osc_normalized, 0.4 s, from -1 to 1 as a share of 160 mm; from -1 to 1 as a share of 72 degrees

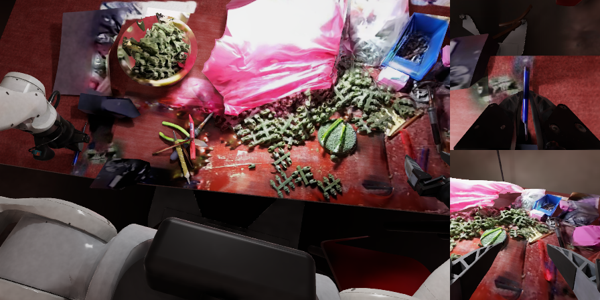R 352 -409 159, 76 29 -58, 38 -93 2, 80. L 188 471 30, -14 -2 -99, -10 100 -1, 9. Camera 95 13 810, 24 6 -97, 25 -97 0

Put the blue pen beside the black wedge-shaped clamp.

[0.000, 0.000, 0.000, 0.000, 0.000, 0.000, -0.98, 0.004, 0.001, -0.073, 0.000, 0.000, 0.000, 1.00]
